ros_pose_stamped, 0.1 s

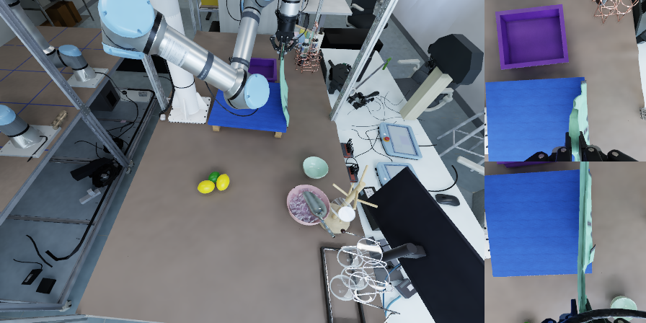R 549 -133 475, -1 -12 -99, 99 -11 0, 13. L 578 130 494, 0 2 -100, 99 -11 0, 12. Camera 416 -1127 1000, -3 57 -82, 100 6 1
right_pose: {position: {x: 0.5487, y: -0.1327, z: 0.4754}, orientation: {x: 0.742, y: 0.668, z: -0.045, w: 0.040}}
right_gripper: {position: 0.0130}
left_pose: {position: {x: 0.5783, y: 0.1295, z: 0.4937}, orientation: {x: -0.744, y: -0.669, z: -0.007, w: 0.005}}
left_gripper: {position: 0.0117}

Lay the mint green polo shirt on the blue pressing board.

right_pose: {position: {x: 0.5269, y: -0.1303, z: 0.4604}, orientation: {x: 0.743, y: 0.667, z: -0.047, w: 0.040}}
right_gripper: {position: 0.0005}
left_pose: {position: {x: 0.5563, y: 0.1308, z: 0.4797}, orientation: {x: -0.744, y: -0.668, z: -0.007, w: 0.006}}
left_gripper: {position: 0.0001}
